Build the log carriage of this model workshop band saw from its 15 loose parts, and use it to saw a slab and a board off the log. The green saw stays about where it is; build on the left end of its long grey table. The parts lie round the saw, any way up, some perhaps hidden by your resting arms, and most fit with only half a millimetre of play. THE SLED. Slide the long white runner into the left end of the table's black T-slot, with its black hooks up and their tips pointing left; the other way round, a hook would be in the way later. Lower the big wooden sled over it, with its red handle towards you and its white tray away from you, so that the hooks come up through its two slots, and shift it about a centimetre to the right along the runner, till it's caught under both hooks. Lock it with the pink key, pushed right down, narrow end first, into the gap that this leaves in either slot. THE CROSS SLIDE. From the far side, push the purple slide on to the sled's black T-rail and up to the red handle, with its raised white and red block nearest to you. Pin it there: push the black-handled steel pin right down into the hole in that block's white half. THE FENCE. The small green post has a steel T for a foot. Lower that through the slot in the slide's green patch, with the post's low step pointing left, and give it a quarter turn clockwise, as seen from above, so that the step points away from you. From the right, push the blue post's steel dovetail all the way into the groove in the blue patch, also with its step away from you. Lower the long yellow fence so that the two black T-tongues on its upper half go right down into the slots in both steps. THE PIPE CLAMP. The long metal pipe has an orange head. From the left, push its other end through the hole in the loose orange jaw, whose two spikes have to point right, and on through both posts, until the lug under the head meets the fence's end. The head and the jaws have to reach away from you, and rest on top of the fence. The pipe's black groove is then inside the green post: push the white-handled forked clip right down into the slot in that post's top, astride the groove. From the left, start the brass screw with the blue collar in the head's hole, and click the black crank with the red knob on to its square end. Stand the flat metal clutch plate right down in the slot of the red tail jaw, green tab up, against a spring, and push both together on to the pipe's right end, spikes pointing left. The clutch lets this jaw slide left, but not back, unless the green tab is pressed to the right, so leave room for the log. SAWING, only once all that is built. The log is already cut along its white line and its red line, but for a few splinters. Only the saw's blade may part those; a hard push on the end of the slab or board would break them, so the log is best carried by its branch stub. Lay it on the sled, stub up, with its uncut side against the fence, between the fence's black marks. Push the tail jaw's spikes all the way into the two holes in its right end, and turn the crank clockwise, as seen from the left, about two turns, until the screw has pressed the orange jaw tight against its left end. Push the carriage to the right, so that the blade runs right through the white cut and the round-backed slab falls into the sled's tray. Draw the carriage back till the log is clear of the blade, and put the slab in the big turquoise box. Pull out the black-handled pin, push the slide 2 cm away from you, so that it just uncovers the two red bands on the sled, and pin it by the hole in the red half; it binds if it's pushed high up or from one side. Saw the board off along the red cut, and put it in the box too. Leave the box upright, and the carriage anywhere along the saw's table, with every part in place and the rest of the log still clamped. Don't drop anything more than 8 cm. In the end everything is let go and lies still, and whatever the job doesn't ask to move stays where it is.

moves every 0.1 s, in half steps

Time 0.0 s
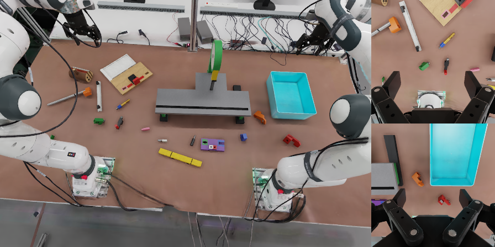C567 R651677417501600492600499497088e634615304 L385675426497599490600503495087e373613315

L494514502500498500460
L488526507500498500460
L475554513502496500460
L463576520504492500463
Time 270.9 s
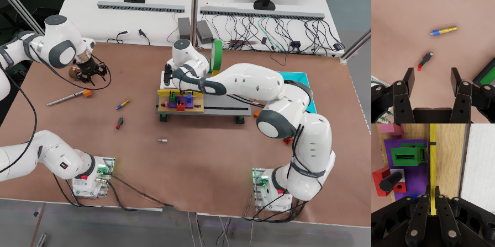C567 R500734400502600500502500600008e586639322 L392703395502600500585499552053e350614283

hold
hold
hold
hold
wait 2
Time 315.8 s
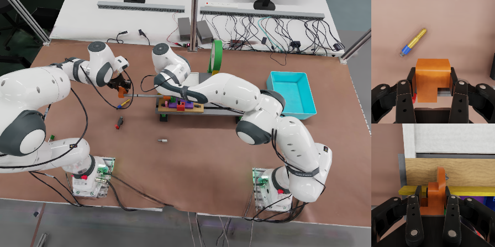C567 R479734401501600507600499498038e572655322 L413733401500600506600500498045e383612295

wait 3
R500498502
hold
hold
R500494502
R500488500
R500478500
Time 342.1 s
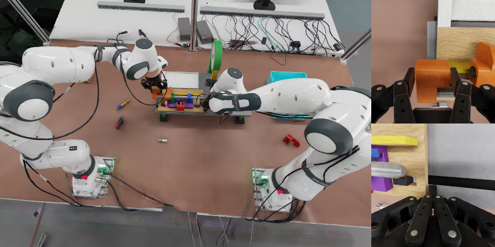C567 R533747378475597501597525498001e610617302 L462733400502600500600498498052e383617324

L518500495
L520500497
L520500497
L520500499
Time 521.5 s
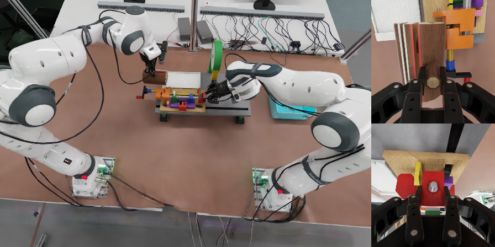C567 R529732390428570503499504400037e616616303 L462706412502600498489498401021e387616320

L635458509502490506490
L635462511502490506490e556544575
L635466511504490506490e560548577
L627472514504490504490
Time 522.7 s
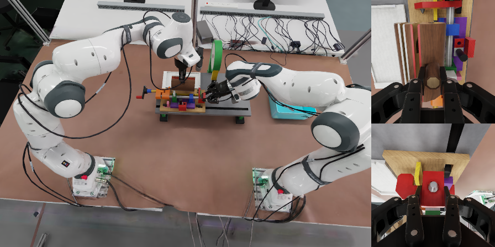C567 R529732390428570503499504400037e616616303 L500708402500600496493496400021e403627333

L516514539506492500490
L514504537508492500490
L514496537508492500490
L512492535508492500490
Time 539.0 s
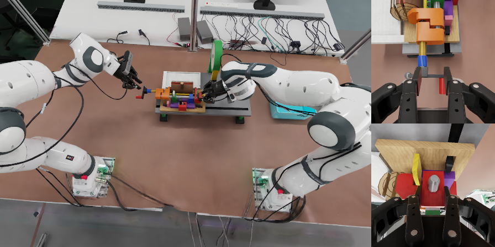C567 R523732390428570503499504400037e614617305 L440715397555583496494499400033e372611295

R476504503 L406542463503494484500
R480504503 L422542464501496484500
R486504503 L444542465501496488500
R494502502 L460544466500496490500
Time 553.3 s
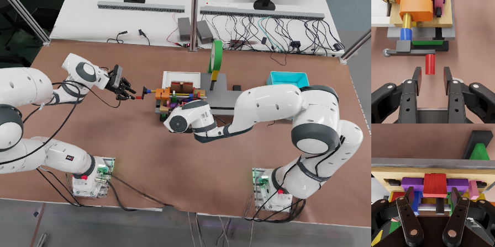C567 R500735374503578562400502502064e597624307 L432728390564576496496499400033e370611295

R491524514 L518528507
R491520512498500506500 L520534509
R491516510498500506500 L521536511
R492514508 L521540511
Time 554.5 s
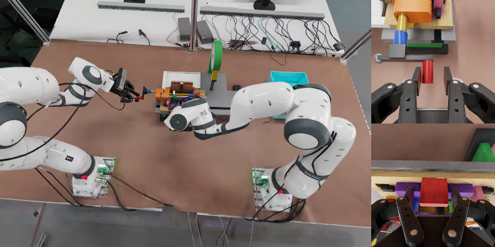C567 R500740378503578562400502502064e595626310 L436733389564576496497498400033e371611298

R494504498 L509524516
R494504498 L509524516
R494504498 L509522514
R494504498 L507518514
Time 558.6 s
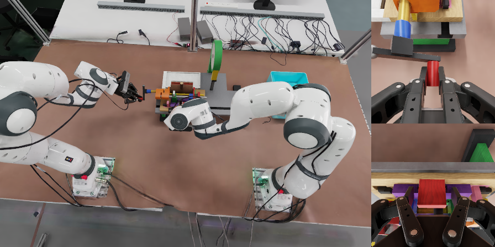C567 R499741378501579562400499502064e595626310 L438742393564577498496500400017e375612308

L505546564
L506532574
L508520580
L508502580
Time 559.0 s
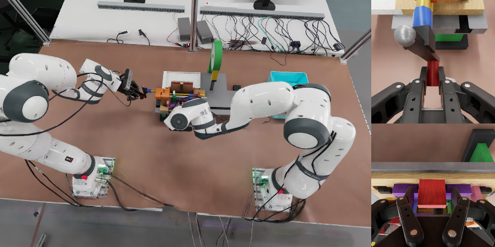C567 R499741378501579562400499502064e595626310 L439747401564577498497500400017e378614318

L504488578
L501470568
L501458558
L498446544
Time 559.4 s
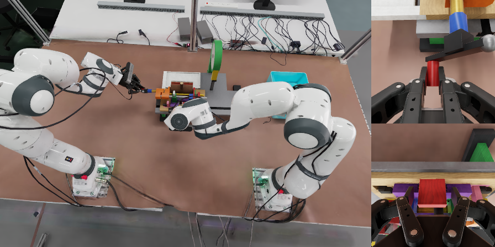C567 R499741378501579562400499502064e595626310 L440743411564577500496503400017e380616323

L500440534494500500490
L499434518492500500490
L498426506492500500490
L498418490494498500490
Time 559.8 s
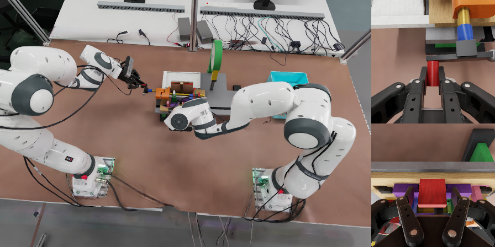C567 R499741378501579562400499502064e595626310 L440738415564577498495502400017e379615322

L497412476
L498414458
L497420440494496500490
L498434424494496500490
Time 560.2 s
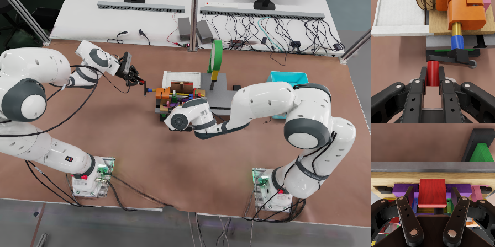C567 R499741378501579562400499502064e595626310 L440729413564577499495502400017e376613316

L498446412494498500490
L499464404494498502490
L501478400494500502490
L503496402494500502490
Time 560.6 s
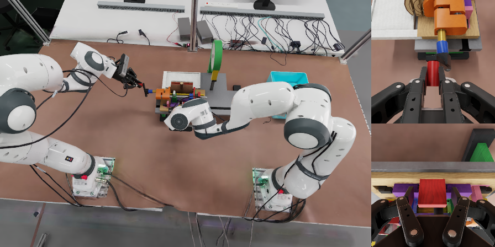C567 R499741378501579562400499502064e595626310 L439725405565576499496502400017e374612307

L505512404494500502490
L505534410494498502490
L508552412494500502490
L508570421494502504490
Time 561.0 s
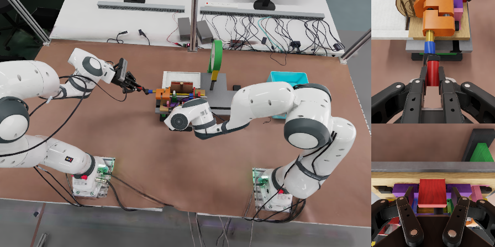C567 R499741378501579562400499502064e595626310 L439725400566575501499503400017e372611301

L508588429494504506490
L509604439492506508490
L511622445491508510490
L512636457489510511490
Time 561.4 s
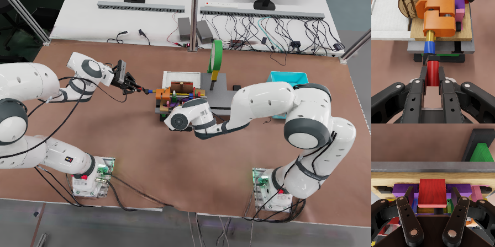C567 R499741378501579562400499502064e595626310 L439726400568573505501506400017e371611300

L514650469487510513490
L515658487485510515490
L518666503483510515490
L521666521483510517490
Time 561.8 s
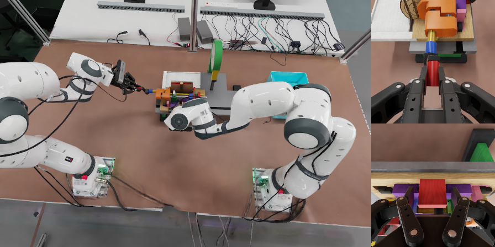C567 R499741378501579562400499502064e595626310 L439726401569572505500507400017e372611301

L522666537483508517490
L523660551485508517490
L523654563485506519490
L523640569485504519490
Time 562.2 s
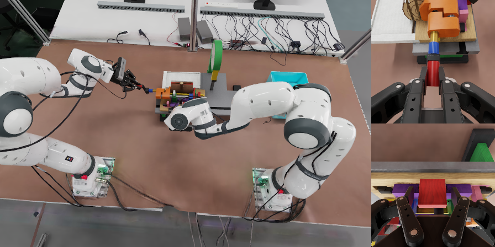C567 R499741378501579562400499502064e595626310 L439725404570572502497506400017e373612307

L524626577487502519490
L523610569485500517490
L522580543485502515490
L519524515486504509490
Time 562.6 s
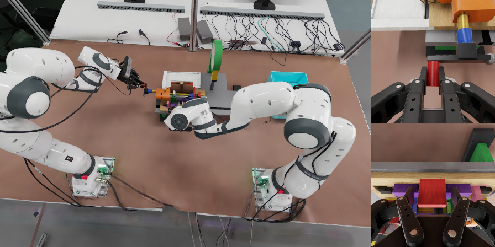C567 R499741378501579562400499502064e595626310 L440738414565576500497503400017e378615320

L516462505492502504490
L515426489494500502490
L515412475
L514410457
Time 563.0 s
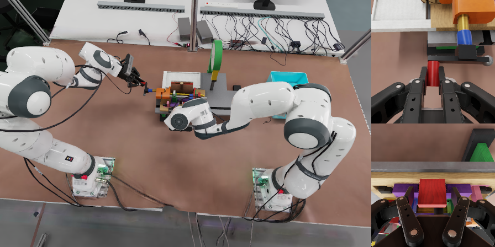C567 R499741378501579562400499502064e595626310 L441734415563577499495502400017e378615320

L513414441494498498490
L512428423494498498490
L513442409494498498490
L513460399492498500490
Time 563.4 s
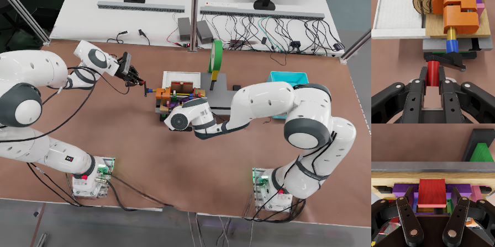C567 R499741378501579562400499502064e595626310 L441727410564577500496503400017e375612312

L515476393492500500490
L515496393492500500490
L517514395494502500490
L517534401492502500490
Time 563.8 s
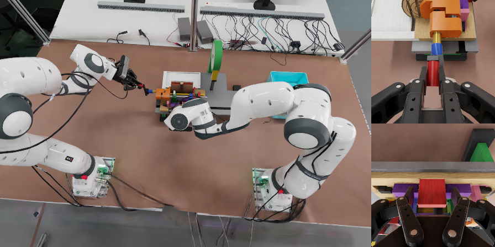C567 R499741378501579562400499502064e595626310 L440724403565576501498503400017e373611304

L519552405492504502490
L520566415492506502490
L520578423492508504490
L523590431492508506490
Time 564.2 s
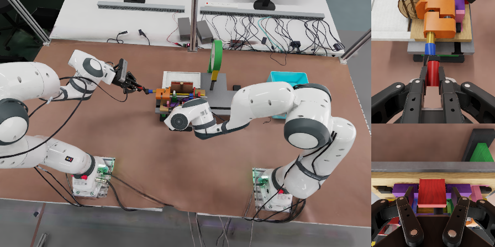C567 R499741378501579562400499502064e595626310 L440725400567574504500505400017e372611300

L523606435490510508490
L523604433488510509490
L523604431487510511490
L523604431485510511490
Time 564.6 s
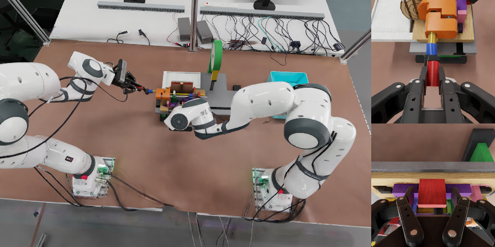C567 R499741378501579562400499502064e595626310 L440725400568573506501507400017e372611300

L524604429485510513490
L524604429485510513490
L524604429485510513490
L524602429485512513490
L524602429485512513490
L524602429485512513490
L524602429485512513490
L524602429485512513490
L524602429485512513490
L524602429485512513490
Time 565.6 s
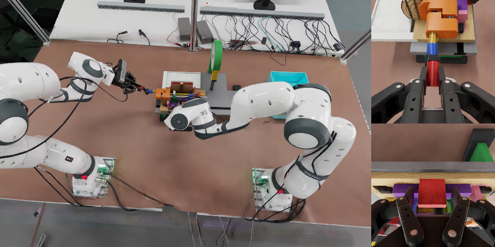C567 R499741378501579562400499502064e595626310 L440725401568573506502507400017e372611300

L500500500500500500490
hold
L500492496
L500494494
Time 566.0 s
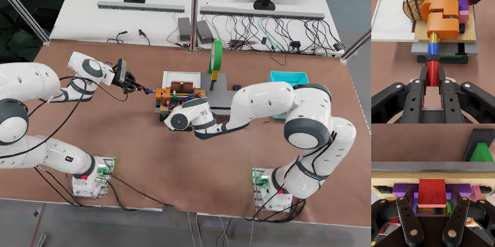C567 R499741378501579562400499502064e595626310 L440725401568573507502507400017e372611300

L500494494
L501492486490508506490
L503492476481514513490
L502498464481512513490
L500504462486506509490
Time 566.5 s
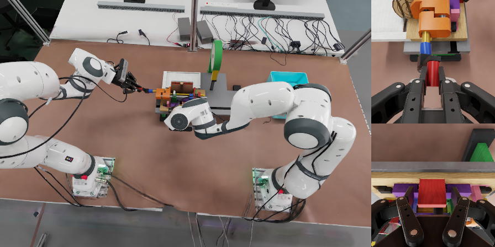C567 R499741378501579562400499502064e595626310 L440725398565576500497503400017e372611300

L500520458490502504490
L499534448492502504490
L499546448494500504490
L500554456
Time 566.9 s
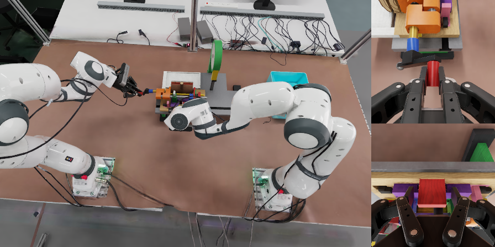C567 R499741378501579562400499502064e595626310 L440730393564577497496499400017e372611300

L501560474
L501568488
L502570506
L503572520
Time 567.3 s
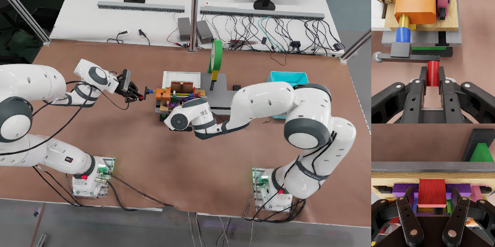C567 R499741378501579562400499502064e595626310 L440738391564576497496500400017e374611304

L504566536
L505558552
L505544564
L506534572
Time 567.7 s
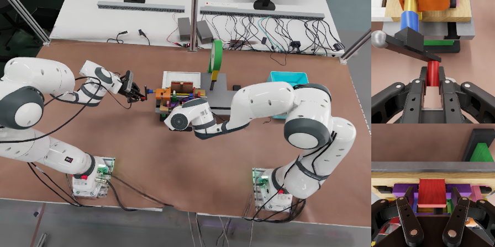C567 R499741378501579562400499502064e595626310 L441745396563577497496499400017e378613314

L504516578
L504502580
L504484576
L501470570
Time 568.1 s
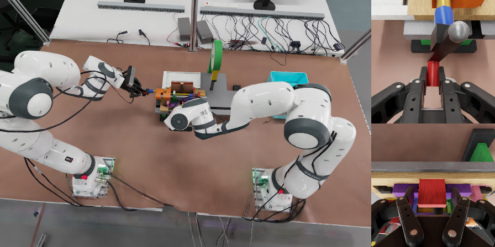C567 R499741378501579562400499502064e595626310 L442746407563577499497501400017e380615321

L503456556
L502446546
L501438530494500500490
L501432516494500500490
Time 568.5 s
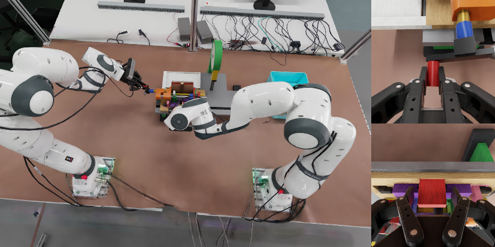C567 R499741378501579562400499502064e595626310 L443739414564577499495502400017e379615322

L498428500494500500490
L497420484494500500490
L496418466
L498420452
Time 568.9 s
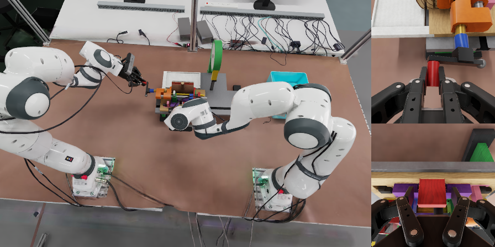C567 R499741378501579562400499502064e595626310 L443731414564577498495501400017e378614318

L497432436
L494442422494498500490
L496458414
L495470408
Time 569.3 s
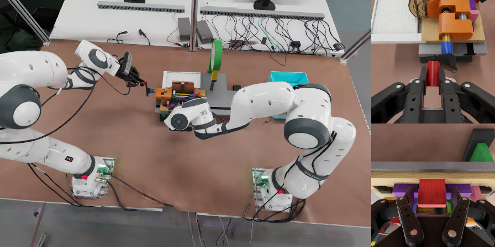C567 R499741378501579562400499502064e595626310 L443725408565576498495501400017e375612311

L498484410
L498496412
L498508420
L498516428
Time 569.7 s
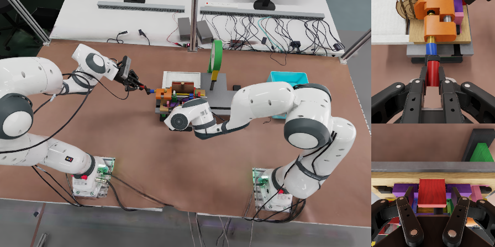C567 R499741378501579562400499502064e595626310 L443724401565576497495501400017e373611304

L499520436
L499522444
L500520454
L500516462
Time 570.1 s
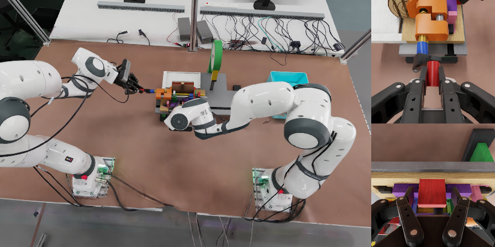C567 R499741378501579562400499502064e595626310 L442726397565576497496499400017e373611302

L500514466
L501512470
L501512470
L501512470
L501512470
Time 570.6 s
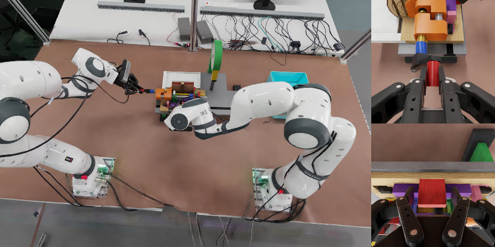C567 R499741378501579562400499502064e595626310 L442726397565576497496499400017e373611301

L501512470
L501512470
L501510474
L501506478
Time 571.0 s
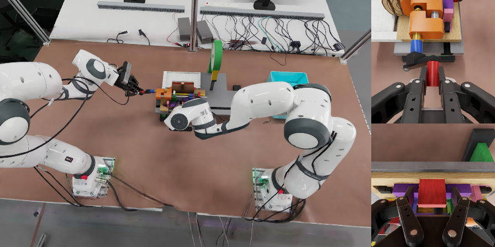C567 R499741378501579562400499502064e595626310 L443728395564577496496499400017e373611301

L499502486
L500496492
L500492494
L500492494
L500492494
L500492494
L500492494
L500492494
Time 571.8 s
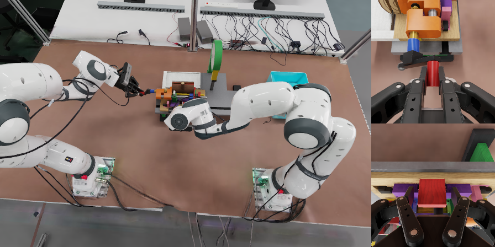C567 R499741378501579562400499502064e595626310 L443728394564577496495499400017e373611301

L500494494
L500494496
L500494498
L500494498
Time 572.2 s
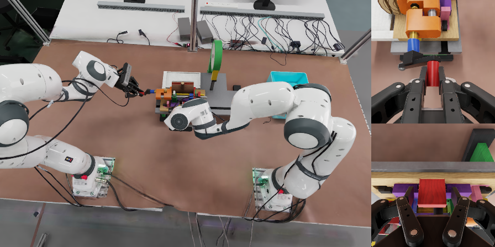C567 R499741378501579562400500502064e595626310 L442728393563577496495499400017e372611300

L500494498
L500494498
L500494500
L500494500
L500494500
L500494500
L500494500
L500496500
L502502496
L502508492
L501514488
L501520486
L501524486
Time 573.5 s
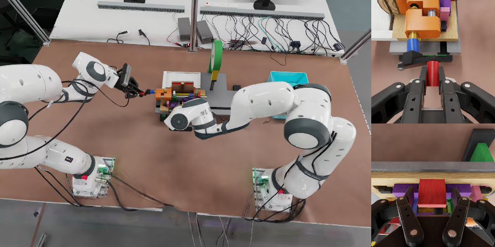C567 R499741378501579562400500502064e595626310 L442728392564577497497499400017e372611299

L501526486
L501530486
L501532488
L501532488
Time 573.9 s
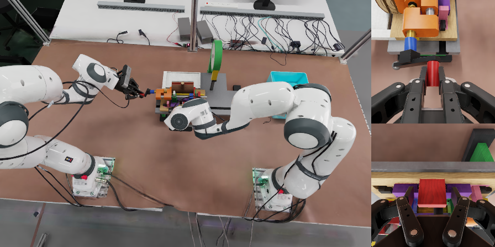C567 R499741378501579562400500502064e595626310 L443730392565576497497499400017e372611299

L501530490
L502526492
L502526492
L502524494
L502524494
L502524494
L502524494
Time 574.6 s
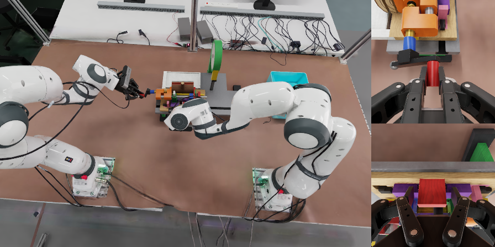C567 R499741378501579562400500502064e595626310 L443730391565576498497499400017e372611299

L502524494
L500524494
L500520496
L500516500
